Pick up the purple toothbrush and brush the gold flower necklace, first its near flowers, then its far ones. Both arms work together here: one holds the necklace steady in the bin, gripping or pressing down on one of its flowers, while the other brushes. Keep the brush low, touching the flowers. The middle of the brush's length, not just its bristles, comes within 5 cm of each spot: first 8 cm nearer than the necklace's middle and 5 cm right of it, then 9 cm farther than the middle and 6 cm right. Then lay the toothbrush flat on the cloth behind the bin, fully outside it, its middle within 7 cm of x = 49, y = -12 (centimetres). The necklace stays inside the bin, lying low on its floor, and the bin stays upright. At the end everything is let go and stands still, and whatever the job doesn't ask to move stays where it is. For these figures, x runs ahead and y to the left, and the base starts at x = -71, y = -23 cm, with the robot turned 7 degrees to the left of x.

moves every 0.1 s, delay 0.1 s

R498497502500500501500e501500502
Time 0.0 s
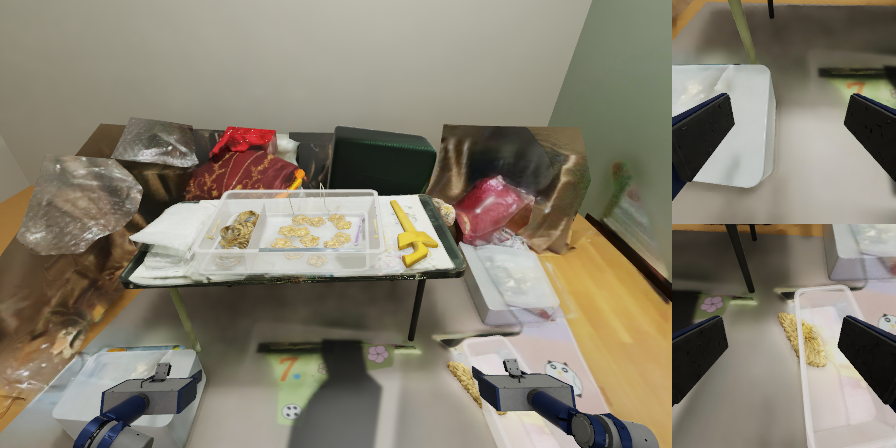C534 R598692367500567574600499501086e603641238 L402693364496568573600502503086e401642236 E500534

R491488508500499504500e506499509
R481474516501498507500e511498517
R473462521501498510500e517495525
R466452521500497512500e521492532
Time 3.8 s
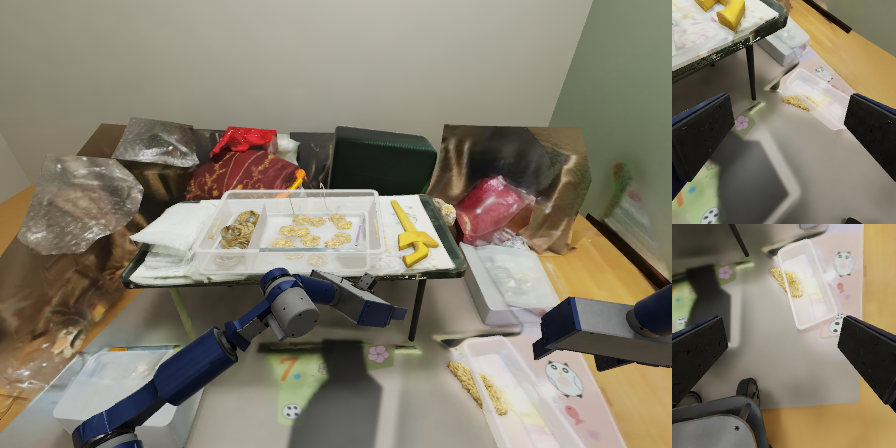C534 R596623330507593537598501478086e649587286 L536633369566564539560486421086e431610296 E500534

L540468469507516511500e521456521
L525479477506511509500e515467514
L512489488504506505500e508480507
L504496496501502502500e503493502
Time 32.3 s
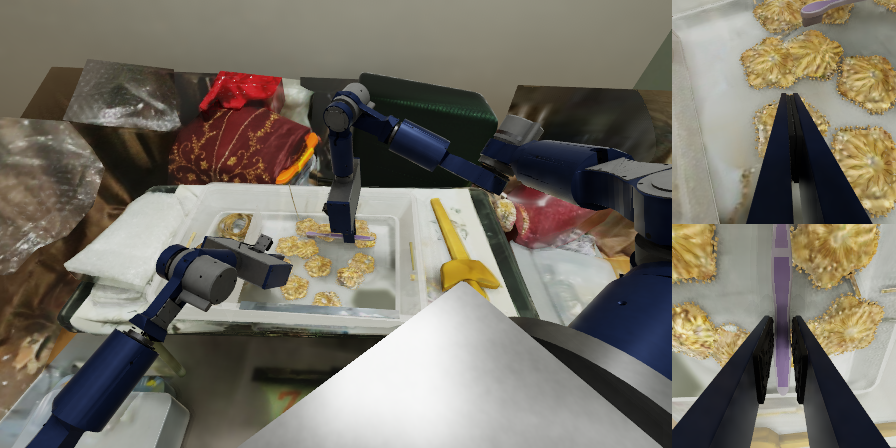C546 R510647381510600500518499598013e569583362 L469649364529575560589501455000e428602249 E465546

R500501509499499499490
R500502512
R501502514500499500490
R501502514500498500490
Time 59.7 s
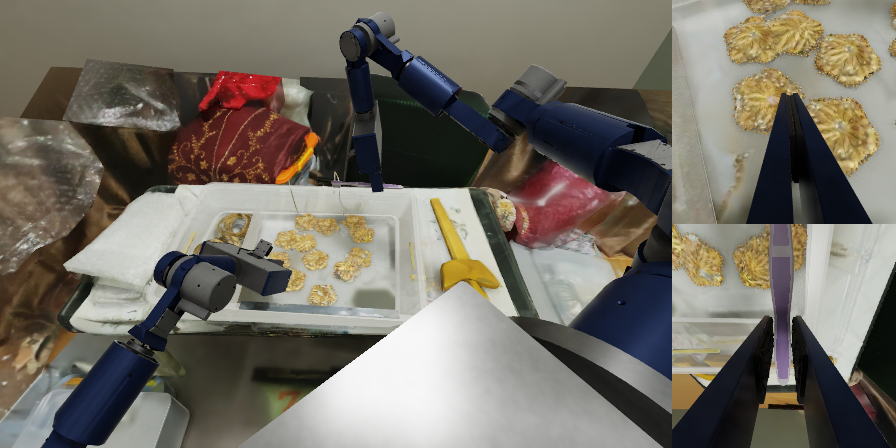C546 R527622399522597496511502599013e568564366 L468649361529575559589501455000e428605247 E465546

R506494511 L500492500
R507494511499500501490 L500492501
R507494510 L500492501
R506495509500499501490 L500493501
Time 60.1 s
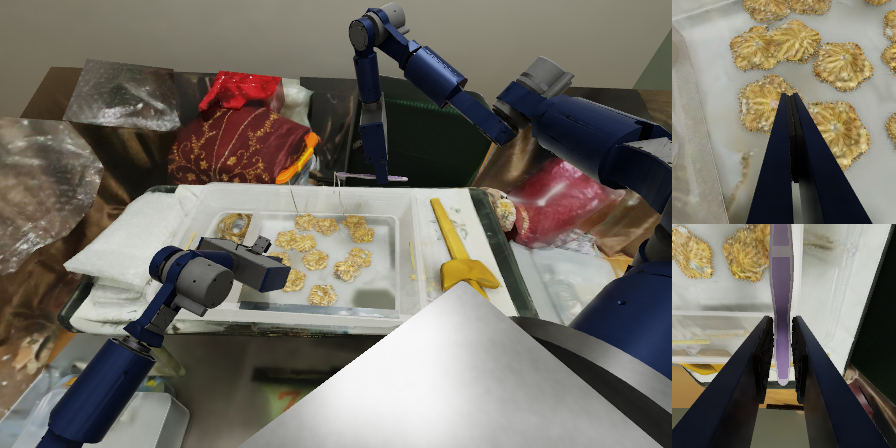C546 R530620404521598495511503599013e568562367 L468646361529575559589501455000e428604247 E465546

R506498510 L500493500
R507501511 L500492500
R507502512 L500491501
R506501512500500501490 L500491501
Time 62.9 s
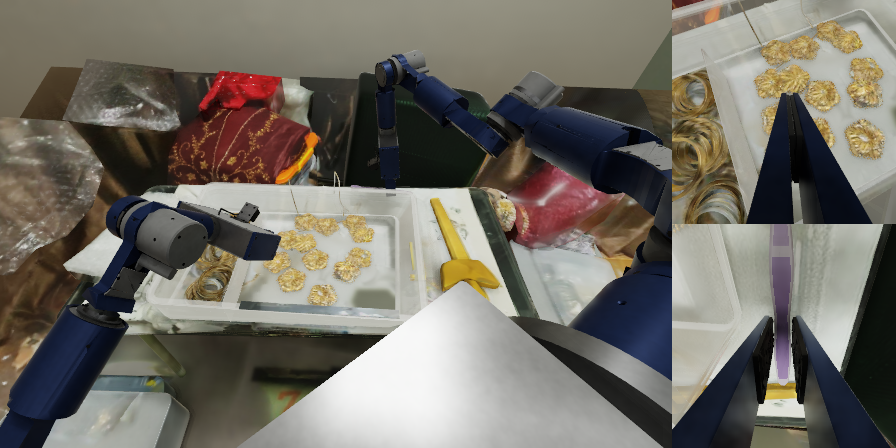C546 R539646419516599494508505600013e567568366 L467624360529575559589501455000e427596252 E465546

R500513500 L500492500
R500514500 L500491501
R500508500 L500494501
R500507500 L501497500
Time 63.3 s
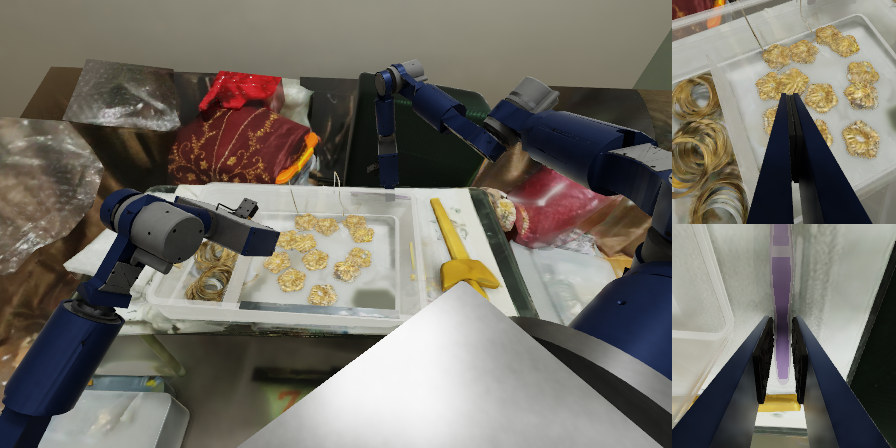C546 R539650419516599494508505600013e567569366 L466621360529575559589501455000e427595253 E465546

R500510500
R501508500
R501505500
R500502500500499501514
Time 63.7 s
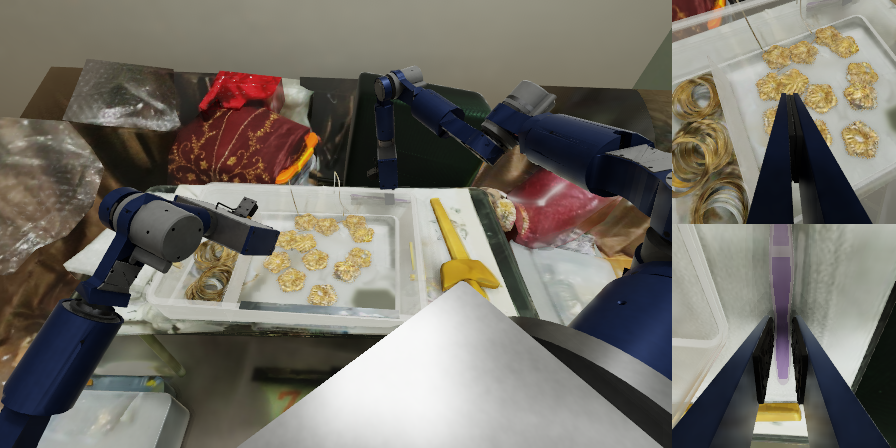C546 R539653419515599494507505600015e567570365 L466621360529575559589501455000e427595253 E465546

R500501500500499501512
R500500500500500500506
hold
hold
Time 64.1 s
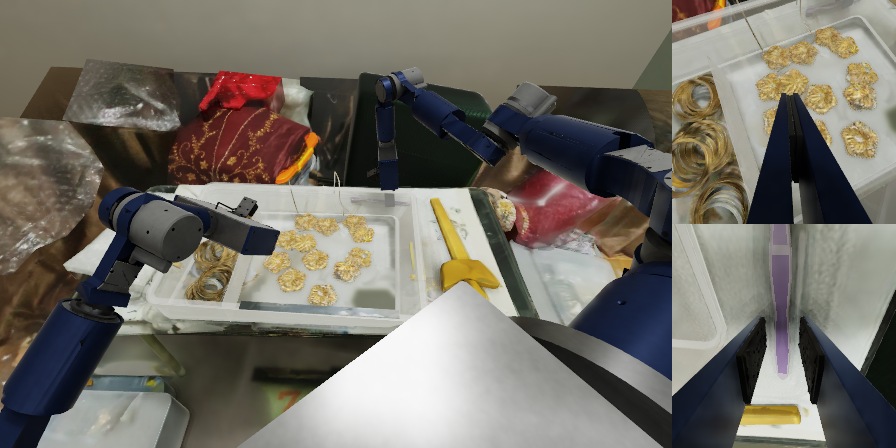C546 R539653419515599494507505600024e567571365 L467621360529575559589501455000e427595253 E465546

hold
R500496500
R500491500
R500487500
R501486500
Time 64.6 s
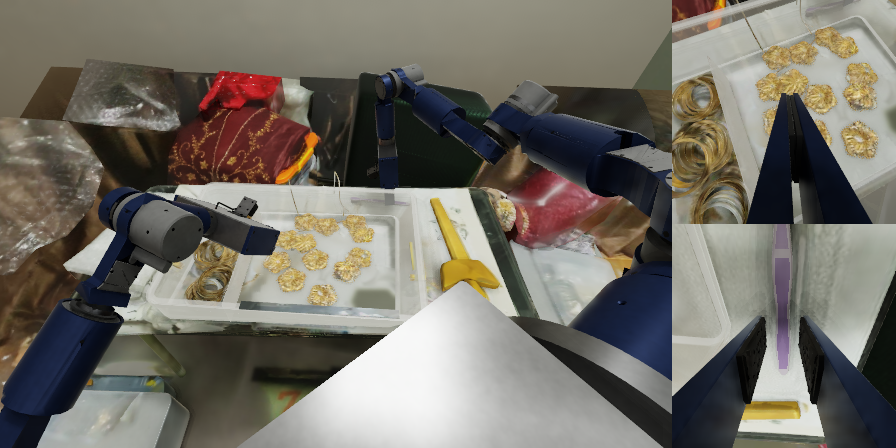C546 R539650419515599494507505600024e567570366 L467621360529575559589501455000e427595253 E465546

R500487500
R500487500
R500486500
R500487500
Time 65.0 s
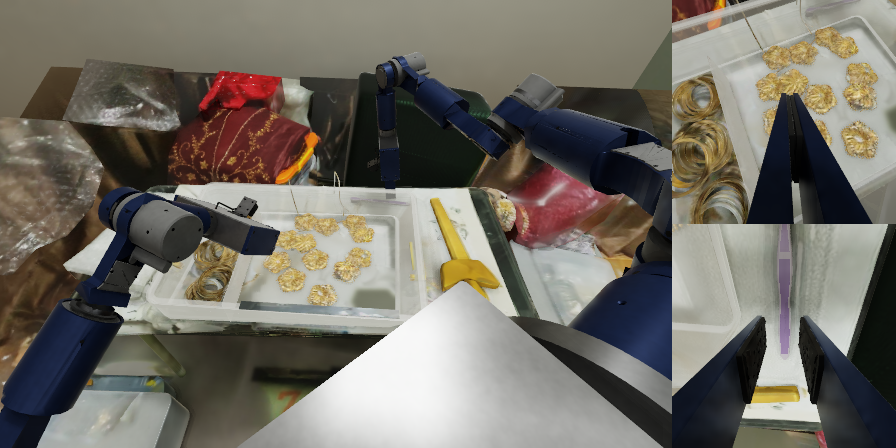C546 R539644419515599494507505600024e568567366 L467621360529575559589501455000e427595253 E465546

R500487500
R501487500
R500487500
R500488500
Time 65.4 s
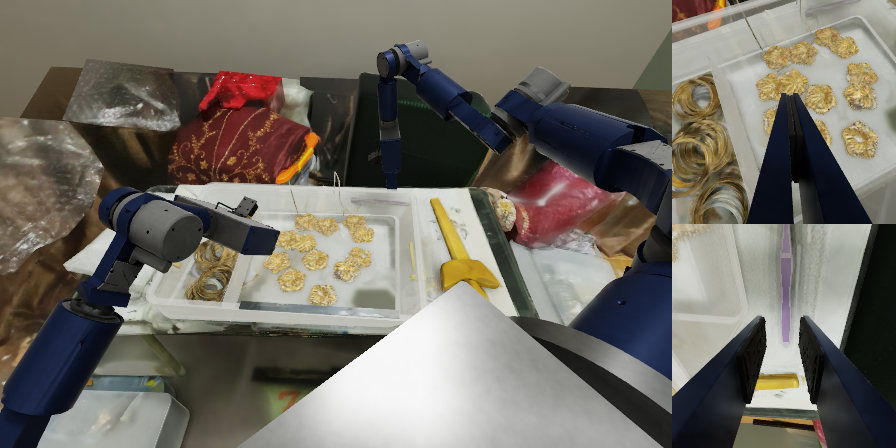C546 R539638419515599494507505600024e569565366 L467621360529575559589501455000e427595253 E465546

R500489500
R500490499
R500491499
R501492500
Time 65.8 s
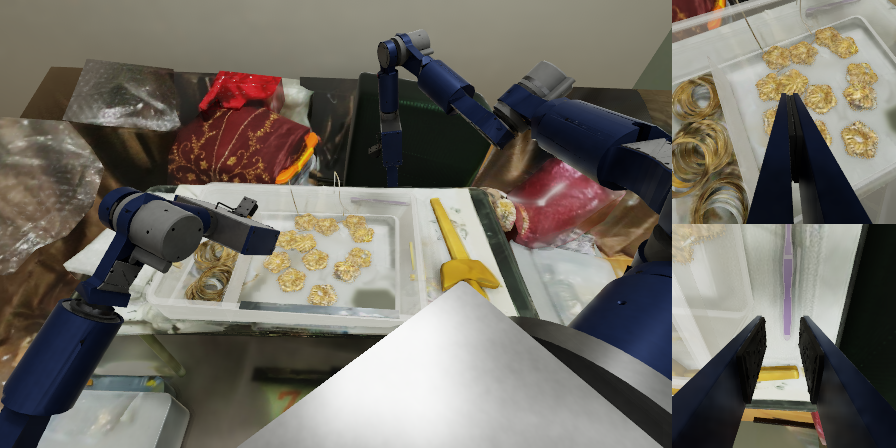C546 R539633419515599494507505600024e569563367 L467621360529575559589501455000e427595253 E465546

R501493500
R500493500
R500495500
R500496499
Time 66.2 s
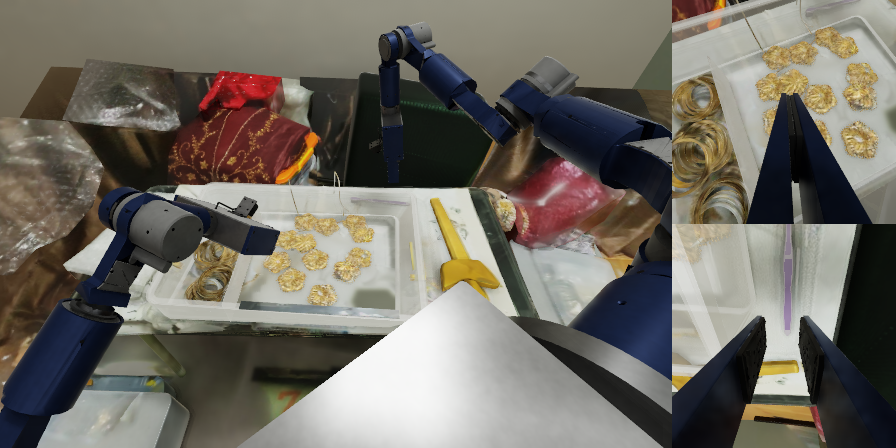C546 R539631419515599494507505600024e569561367 L467621360529575559589501455000e427595253 E465546

R500495499
R500495499
R500496499
R501496500
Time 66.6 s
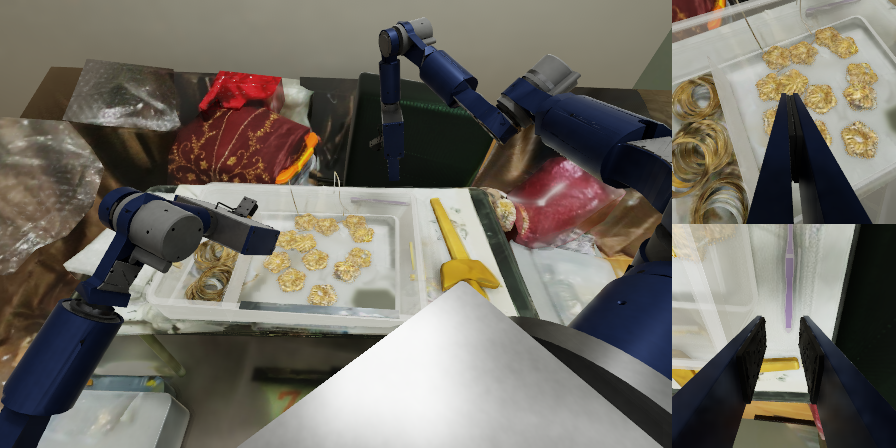C546 R539629419515599494507505600024e569561367 L467621360529575559589501455000e427595253 E465546

R501496500
R500496499
R500496499
R500496499
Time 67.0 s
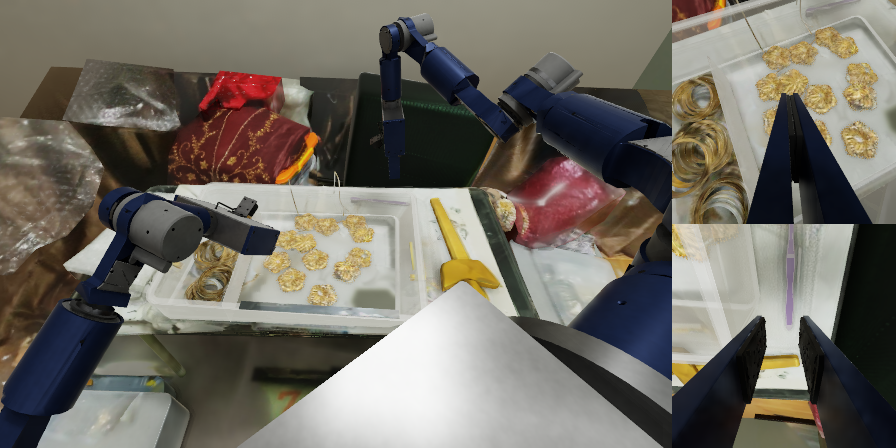C546 R539627418515599494507505600024e570560367 L467621360529575559589501455000e427595253 E465546

R501496499
R501496499
R500496499
R500498500
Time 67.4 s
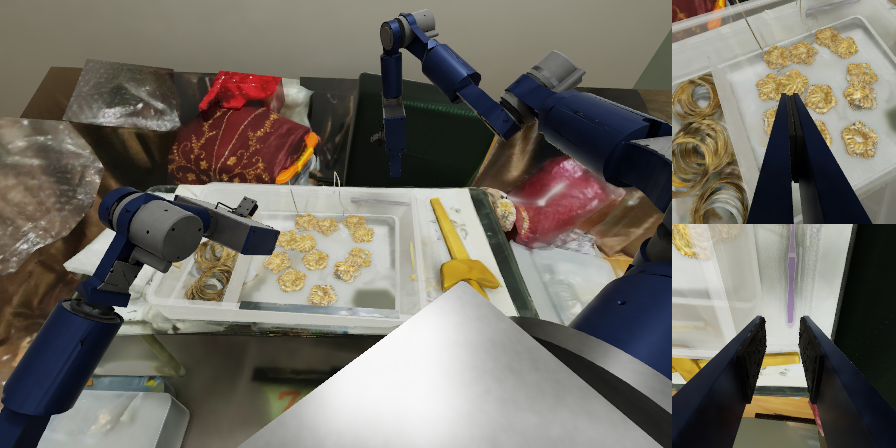C546 R539625418515599494507505600024e570560367 L467621360529575559589501455000e427595253 E465546

hold
hold
hold
hold
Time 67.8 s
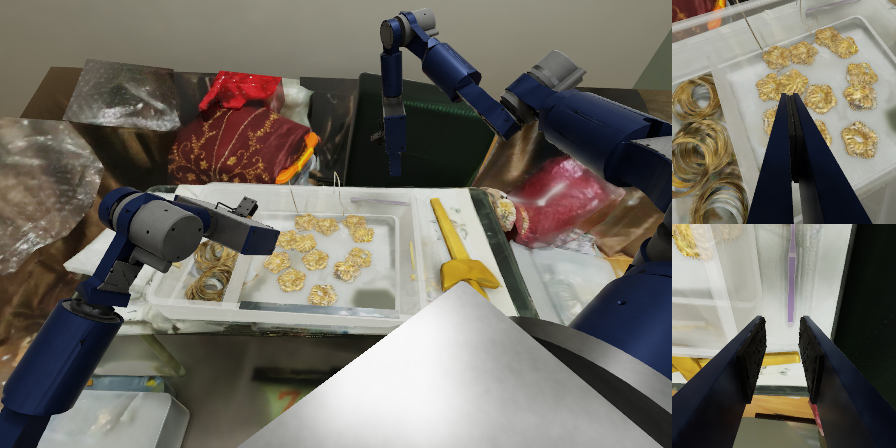C546 R539625418515599494507505600024e570559367 L467621360529575559589501455000e427595253 E465546

hold
hold
hold
hold
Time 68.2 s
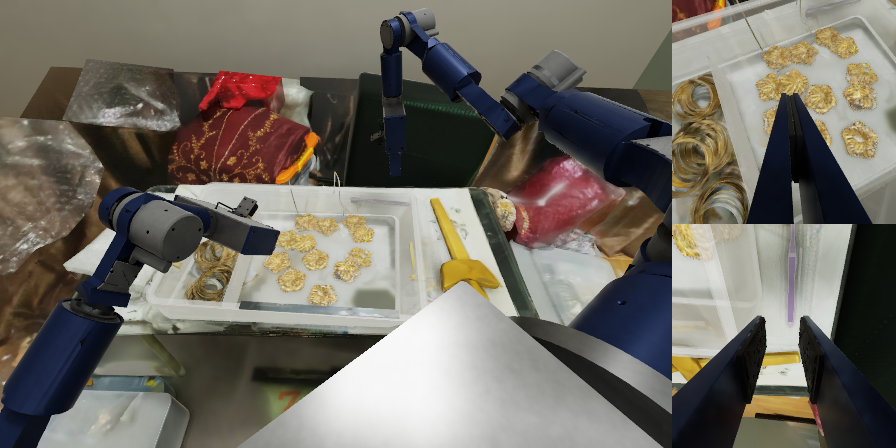C546 R539625418515599494507505600024e570559367 L467621360529575559589501455000e427595253 E465546

hold
hold
hold
hold
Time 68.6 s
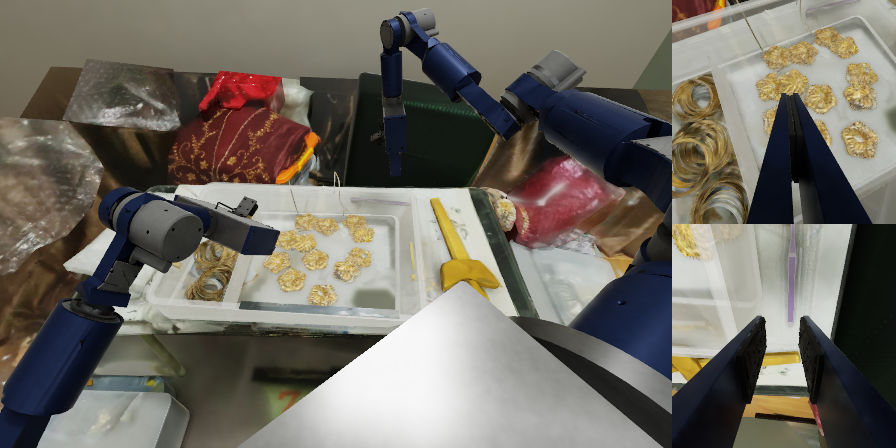C546 R539625418515599494507505600024e570559367 L467621360529575559589501455000e427595253 E465546

done
